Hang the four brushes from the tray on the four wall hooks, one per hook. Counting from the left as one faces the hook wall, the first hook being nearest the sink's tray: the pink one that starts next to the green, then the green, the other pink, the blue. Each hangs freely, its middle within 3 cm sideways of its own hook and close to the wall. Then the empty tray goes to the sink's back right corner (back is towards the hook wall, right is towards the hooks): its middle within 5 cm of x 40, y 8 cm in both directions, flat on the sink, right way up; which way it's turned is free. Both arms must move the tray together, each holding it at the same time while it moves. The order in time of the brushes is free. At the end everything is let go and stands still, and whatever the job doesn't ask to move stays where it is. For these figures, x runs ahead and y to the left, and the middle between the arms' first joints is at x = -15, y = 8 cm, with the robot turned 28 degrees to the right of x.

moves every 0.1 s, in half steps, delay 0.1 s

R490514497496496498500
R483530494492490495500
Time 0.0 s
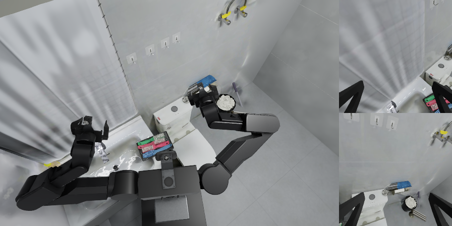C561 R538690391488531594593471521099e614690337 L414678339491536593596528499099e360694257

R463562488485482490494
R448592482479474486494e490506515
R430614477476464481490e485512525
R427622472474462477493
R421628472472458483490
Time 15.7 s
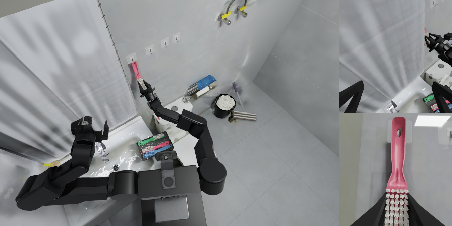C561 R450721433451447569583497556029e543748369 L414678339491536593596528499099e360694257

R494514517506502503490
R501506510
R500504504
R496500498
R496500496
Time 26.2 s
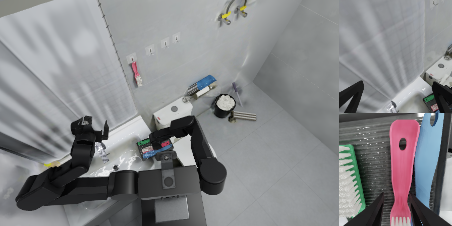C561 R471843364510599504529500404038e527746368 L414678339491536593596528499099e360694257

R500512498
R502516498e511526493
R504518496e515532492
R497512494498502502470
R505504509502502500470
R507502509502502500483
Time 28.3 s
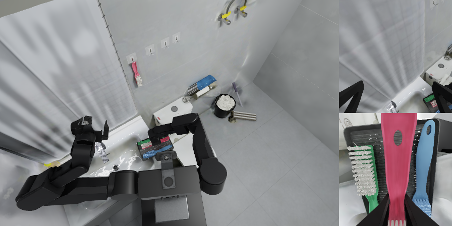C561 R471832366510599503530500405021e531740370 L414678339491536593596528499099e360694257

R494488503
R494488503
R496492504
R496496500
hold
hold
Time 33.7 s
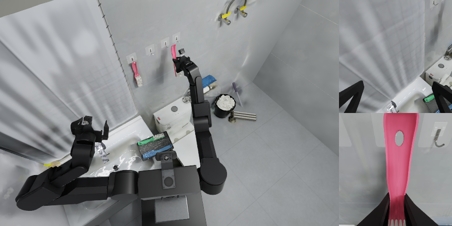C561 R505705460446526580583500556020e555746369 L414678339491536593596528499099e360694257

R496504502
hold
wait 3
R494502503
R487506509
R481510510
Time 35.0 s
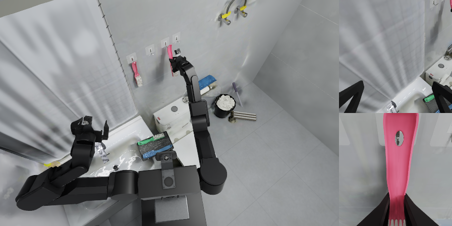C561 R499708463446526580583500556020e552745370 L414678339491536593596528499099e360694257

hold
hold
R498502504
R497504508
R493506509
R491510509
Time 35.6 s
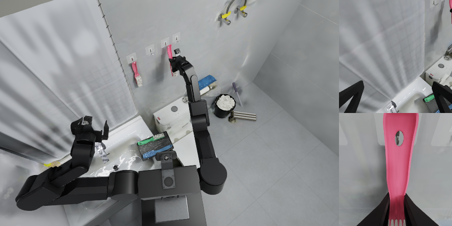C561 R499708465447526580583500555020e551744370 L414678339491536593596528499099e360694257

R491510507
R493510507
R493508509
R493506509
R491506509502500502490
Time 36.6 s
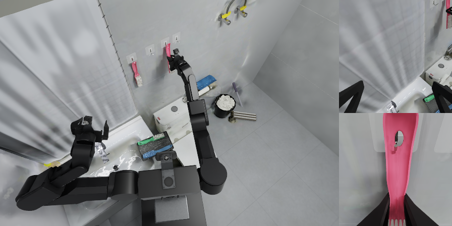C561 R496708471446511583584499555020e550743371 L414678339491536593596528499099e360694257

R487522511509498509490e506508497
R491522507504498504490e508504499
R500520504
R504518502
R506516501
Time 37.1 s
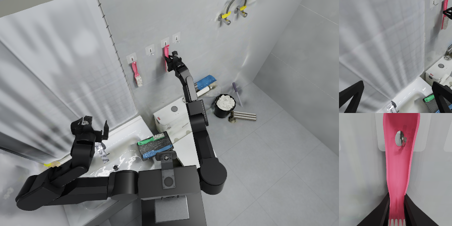C561 R492710472444503583583500556020e550745370 L414678339491536593596528499099e360694257

R506514501
R504510500
R502510500
R502510500
R502508500
R504504500
hold
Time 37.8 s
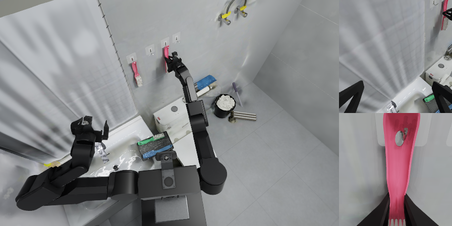C561 R492711472444504583583500556020e550745370 L414678339491536593596528499099e360694257

hold
hold
R502500500500502500518
R502498500500502500518
R500498500500500500514
hold
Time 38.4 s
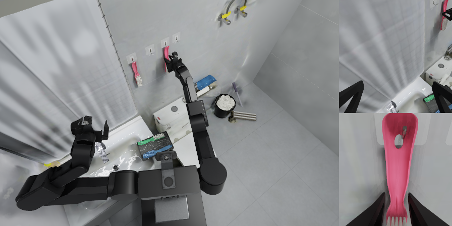C561 R492712472444504583583500556036e550745370 L414678339491536593596528499099e360694257

hold
hold
hold
R507496487
R517498474
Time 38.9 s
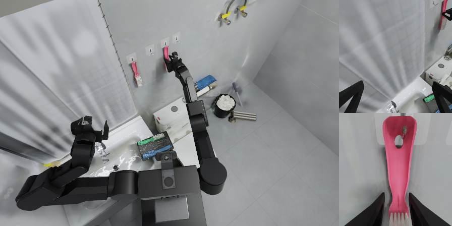C561 R492712471444505583583500556037e551748369 L414678339491536593596528499099e360694257

R538498446
R554500427
R563504400509496489500
R557508383515490473500
R535526395523482450500e607528461
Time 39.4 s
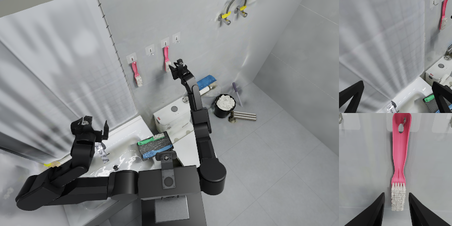C561 R504716453442510581581491558037e561758363 L414678339491536593596528499099e360694257

R507542412527476434500e609492473
R491560429526472426500
R485562432525468430500
R487566436527464434500
R490560439529462437500
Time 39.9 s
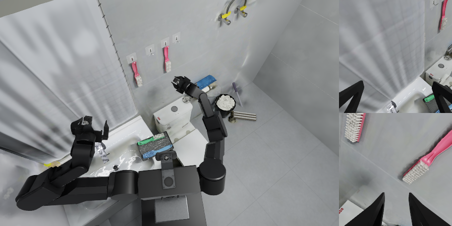C561 R503731434433530568540438567037e582756357 L414678339491536593596528499099e360694257

R494558441529460439500e559442496
R488548438530454441500e548434501
R490546439534450443500
R486548438531448449500
R483554432531444453500
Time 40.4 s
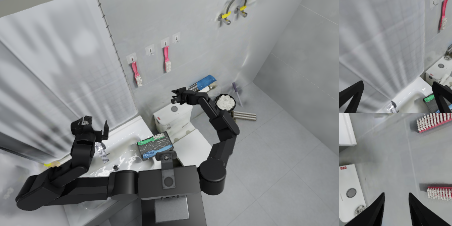C561 R501749419429550549475417550037e594745356 L414678339491536593596528499099e360694257

R483550432533440455500
R483554430531440455500
R481554432533440453500
R479556429533440453500e496420518
R479558427531440453500e486422521
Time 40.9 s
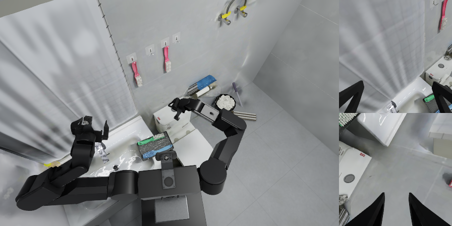C561 R497764403432568528429429500037e596731358 L414678339491536593596528499099e360694257

R483560430531440451500
R479560429531440453500
R473558427531440453500
R462556422531438453500
R460556419525432454500
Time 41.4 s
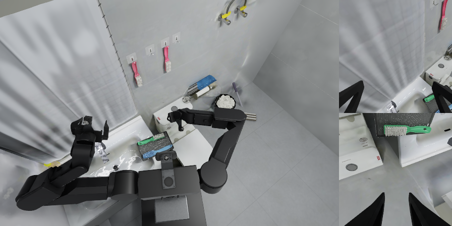C561 R495781388455586523420472446037e586716364 L414678339491536593596528499099e360694257

R464558422519430456500e389432539
R471558431517432456500e382436534
R472554437517430456500
R471558433508430459500
R474562437506428458500
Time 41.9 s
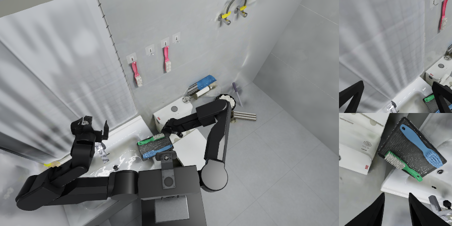C561 R488796368479597511465503406037e560706372 L414678339491536593596528499099e360694257

R475556451506432462500
R474552459504434464500e395518503
R473550467501440470500e418536499
R470556465494452477500
R475566473494462481505
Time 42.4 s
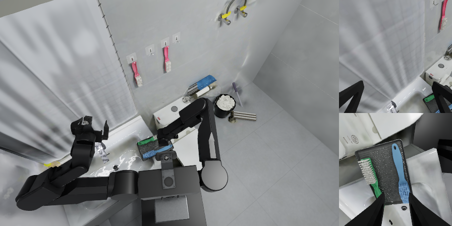C561 R483810354503600504524503403037e537710373 L414678339491536593596528499099e360694257

R479568488497472486505
R485564505501488492500e488574501
R489554507e512578503
R486538499
R495520514
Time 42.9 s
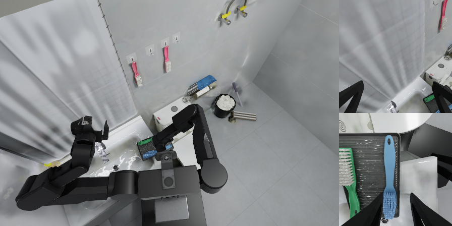C561 R481824350510600502538499407041e529722373 L414678339491536593596528499099e360694257

R496506518e518522502
R496502516e518520502
R496504504
R496502504
R495500506
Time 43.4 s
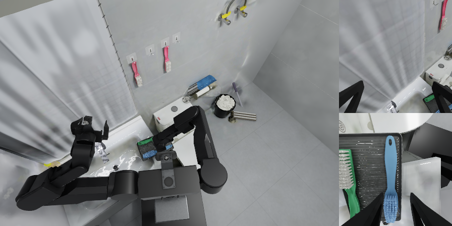C561 R480824352509599504537500407041e532726373 L414678339491536593596528499099e360694257

R495500506
R496500504
hold
hold
hold
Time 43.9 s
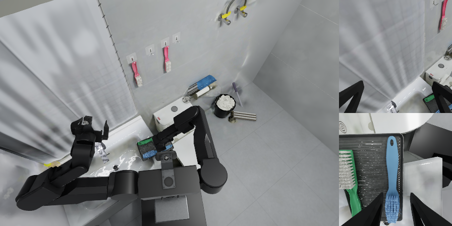C561 R480824353509599504537500407041e532728373 L414678339491536593596528499099e360694257

R500518504
R501536508
R503550512e515558494
R507554513e521568492
R498554504496506502500
R504548517
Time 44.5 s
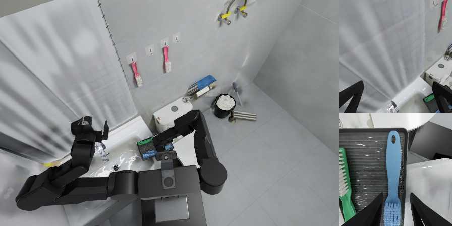C561 R479835353509600503538499407041e533737371 L414678339491536593596528499099e360694257

R502540520e511544489
R503540512e513550487
R498536498
R505526509
R503514514
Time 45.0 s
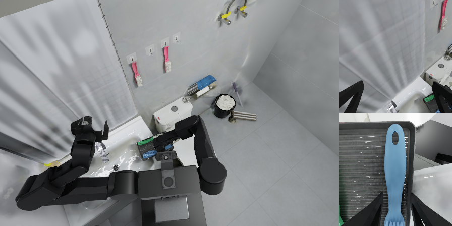C561 R479843356509600504536500407041e534746369 L414678339491536593596528499099e360694257

R503512506
R502508498e507516495
R502506498e508514497
R498502496
R506500505
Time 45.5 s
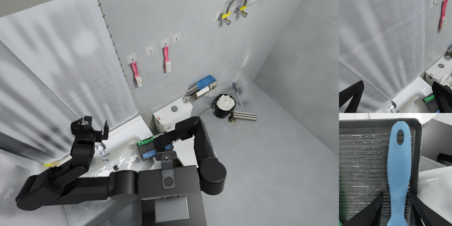C561 R479845355509600504537500407041e534748368 L414678339491536593596528499099e360694257

R505500507
R505500507
R503500506
R502498504
R500498504
hold
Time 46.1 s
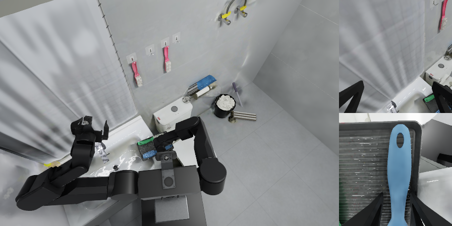C561 R479845356509600504536500407041e535748368 L414678339491536593596528499099e360694257

R502502504
R504504504
R504504504500500500469
R504502502500500500469
R502502500500500498482
R502500502500500498489
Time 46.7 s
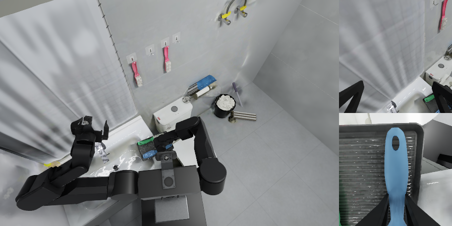C561 R480845357509600504537500407022e535748368 L414678339491536593596528499099e360694257

R500500502500500500489
R500500500500502500490
R500492504
R497484508
R497474514
R494464519
R494446521
R495434512
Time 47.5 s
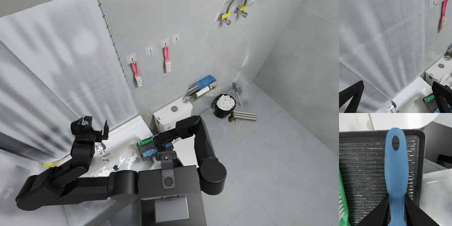C561 R480841360511599504535500406022e536745369 L414678339491536593596528499099e360694257

R492430501
R490432495
R491456493
R495478493
R497492494
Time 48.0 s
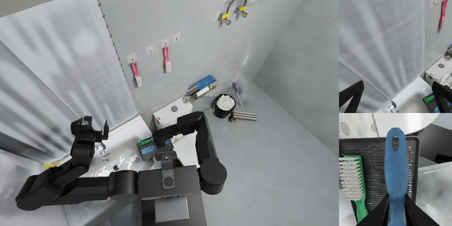C561 R479830361510599504536500407022e538738372 L414678339491536593596528499099e360694257

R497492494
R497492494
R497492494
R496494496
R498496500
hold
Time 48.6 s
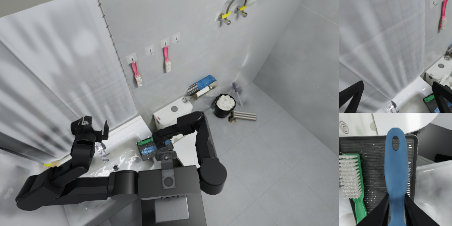C561 R479830360510599503537500407022e540738372 L414678339491536593596528499099e360694257

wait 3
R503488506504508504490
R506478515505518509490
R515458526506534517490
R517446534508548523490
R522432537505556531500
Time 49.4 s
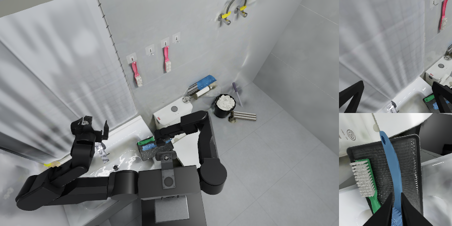C561 R481822366500600508512508401009e549736372 L414678339491536593596528499099e360694257

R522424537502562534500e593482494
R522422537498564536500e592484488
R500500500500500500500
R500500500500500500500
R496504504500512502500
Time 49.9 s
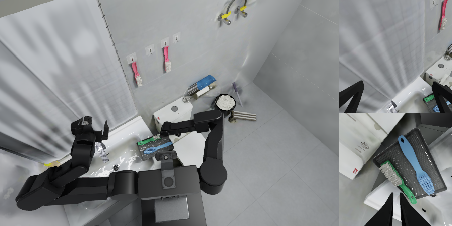C561 R485812373488599512477509403010e565733371 L414678339491536593596528499099e360694257

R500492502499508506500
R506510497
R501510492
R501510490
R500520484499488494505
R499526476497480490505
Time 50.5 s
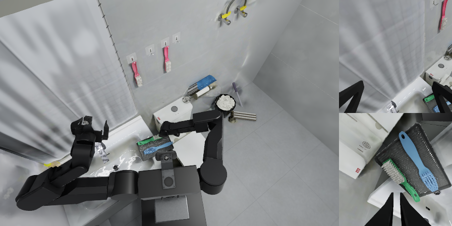C561 R485810373486598512475508404012e563733371 L414678339491536593596528499099e360694257

R498532478500474484510
R490532479500470482508
R488534479500468482512
R490530485502470484508
R493530489500470484512
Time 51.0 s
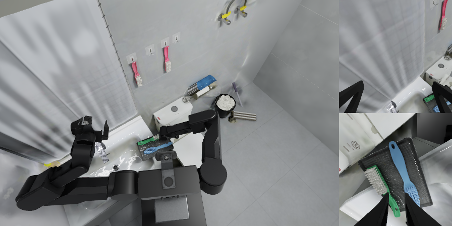C561 R485818365497600506502506400028e555734372 L414678339491536593596528499099e360694257

R493530487500468484508
R493528491500470484511
R493526491500472484507
R490534499499480488508
R489540505501484492500
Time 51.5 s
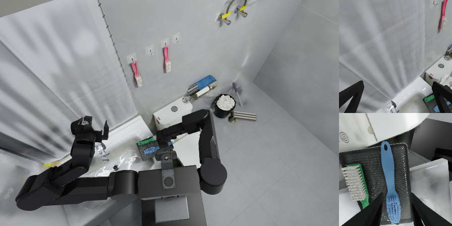C561 R484825359508600502529499404043e545735372 L414678339491536593596528499099e360694257

R495550512503494494500
R497558510e487546489
R498562504e489554487
R494562501
R491550511
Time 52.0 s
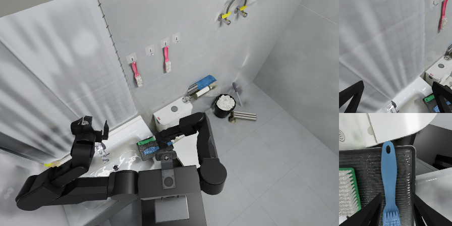C561 R484837361510599502532499405045e541742371 L414678339491536593596528499099e360694257

R493546511
R497542506
R498538502
R496528502
R496522500
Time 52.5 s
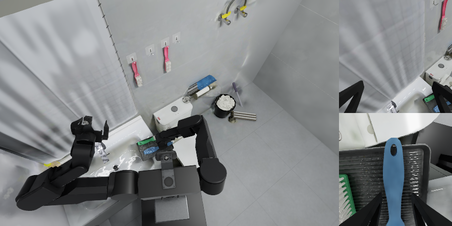C561 R483844363510599503531500405045e538746369 L414678339491536593596528499099e360694257

R496514498
R496510498
R494508497
R496508498
R496508496e498514496
R496508496
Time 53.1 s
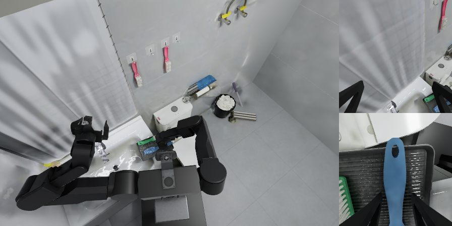C561 R483845363511599504532500405045e538747369 L414678339491536593596528499099e360694257

R495506493
R496502500
R498504500
R498504498
R498502498
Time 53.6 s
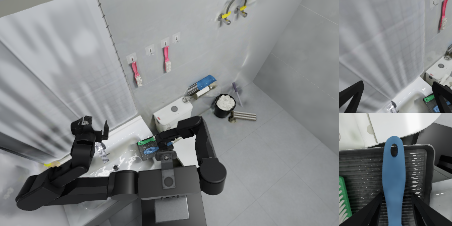C561 R483846363511599503532500405045e537748369 L414678339491536593596528499099e360694257

hold
R490502499
R484500500
R484500498500500502465
R490500497500500502465
R500500496498500500478
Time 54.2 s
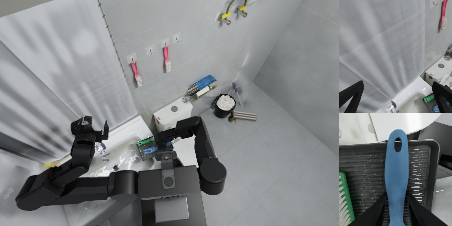C561 R481846363510599503533500405023e536748369 L414678339491536593596528499099e360694257

R502500500500500500488
R502500500500500500489
R502500500500500500489
R502492504
R499482510
R498470518
R498462522
R495442528
R494426523
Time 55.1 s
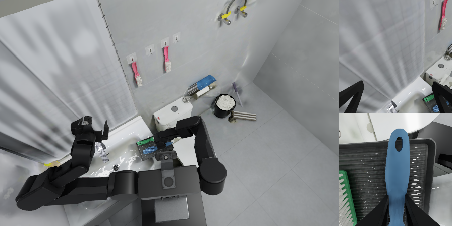C561 R480843363511599502532499405022e536747369 L414678339491536593596528499099e360694257

R494422517
R501426514
R505452513
R501472510
R503486510
